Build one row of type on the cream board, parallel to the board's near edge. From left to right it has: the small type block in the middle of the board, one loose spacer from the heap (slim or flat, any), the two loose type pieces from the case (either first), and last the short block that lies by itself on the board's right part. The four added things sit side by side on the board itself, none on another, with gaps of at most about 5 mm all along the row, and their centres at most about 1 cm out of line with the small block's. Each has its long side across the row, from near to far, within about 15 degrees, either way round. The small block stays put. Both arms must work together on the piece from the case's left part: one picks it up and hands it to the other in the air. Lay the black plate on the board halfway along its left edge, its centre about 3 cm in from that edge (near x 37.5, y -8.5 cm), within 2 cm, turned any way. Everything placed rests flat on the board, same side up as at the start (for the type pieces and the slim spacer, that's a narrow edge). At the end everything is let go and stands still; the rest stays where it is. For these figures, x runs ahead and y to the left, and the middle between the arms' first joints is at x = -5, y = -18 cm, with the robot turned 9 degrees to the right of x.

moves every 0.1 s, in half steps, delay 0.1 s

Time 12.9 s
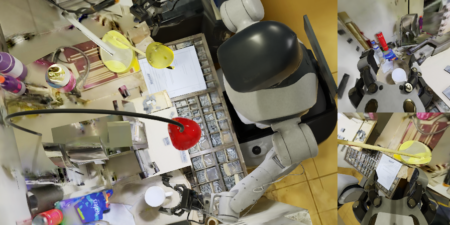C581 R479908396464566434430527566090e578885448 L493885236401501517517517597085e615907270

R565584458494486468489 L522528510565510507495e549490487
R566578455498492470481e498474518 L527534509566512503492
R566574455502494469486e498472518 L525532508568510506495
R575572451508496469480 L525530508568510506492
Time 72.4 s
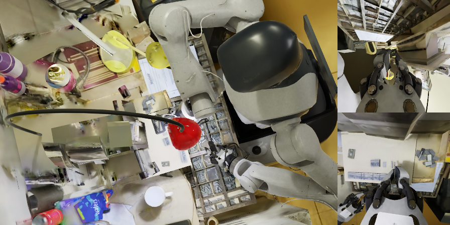C581 R498913304448584482469502595001e503812372 L542936284437559550430485430010e654869237

Re516480484
hold
hold
hold
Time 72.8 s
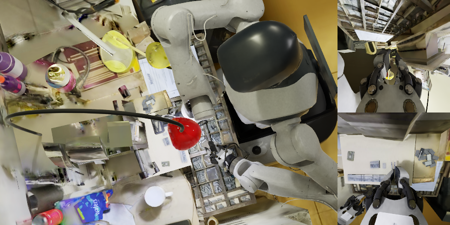C581 R497914304447583484473501596001e505809369 L542936284437559550430485430010e654869237

hold
R501506504
R501510504
R503516505502502501499e518484477
R504522506e523482468
R499516504
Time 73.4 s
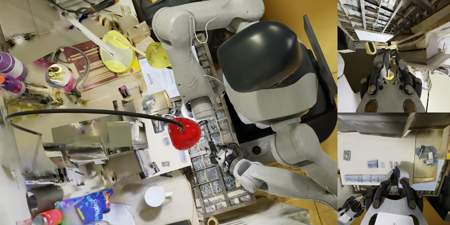C581 R498916305448584485474501597001e507809367 L542936284437559550430485430010e654869237

R497514503
R498510499
R502508501e512492483
R504508501e513490485
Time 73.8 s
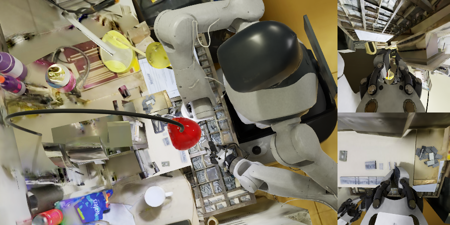C581 R497918305446583485474501597001e508808364 L542936284437559550430485430010e654869237

R505506504
R505506504503500497514
R504506506503502497506
R501504503
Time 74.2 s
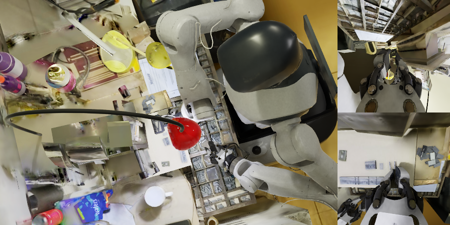C581 R498919305447584485474500597006e510807363 L542936284437559550430485430010e654869237

hold
hold
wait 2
R500494500
R502486501500498500500
